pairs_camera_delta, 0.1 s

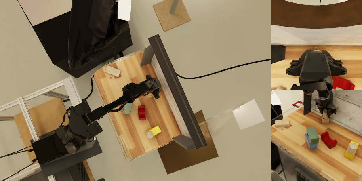R 80 -17 1170, 35 -7 94, 39 92 -8, 28. Camera 1220, 0 -9 -100

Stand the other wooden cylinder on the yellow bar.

position x=-4 y=+23 z=-19 rotation rx=+0.3 ry=+0.2 rz=-1.0 grip=-10
